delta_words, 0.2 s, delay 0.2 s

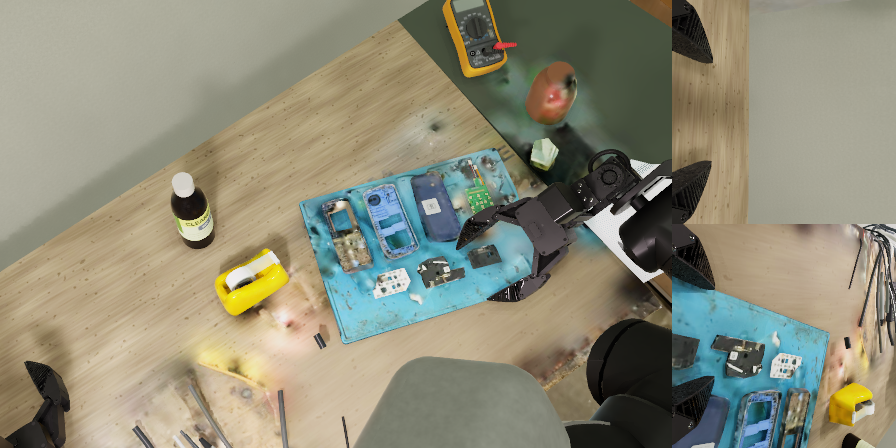R 208 967 373, -70 65 -30, -47 -10 88, 85. L -454 887 192, -59 30 75, 79 0 62, 92. Camera 975, 0 90 43, 100 0 0

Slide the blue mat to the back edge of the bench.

R right 2 up 9 near 14 tipaway 1 cw 8 tipright 1 close 1
